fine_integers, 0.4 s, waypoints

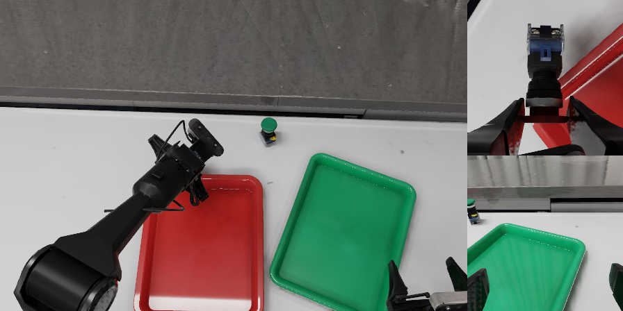R 179 -276 145, 97 8 -25, 7 -100 -2, 97. L 389 176 103, 43 19 -89, -63 -64 -44, 37. Camera 9 36 898, 46 3 -89, 2 -100 -2
17872,-27618,14517,-24309,-680,-18856,9660,38912,17600,10316,-25270,10862,-4634,3730

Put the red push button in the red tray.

17874,-27621,14517,-24310,-682,-18859,9660,36912,17987,10622,-21837,14341,-3293,2552
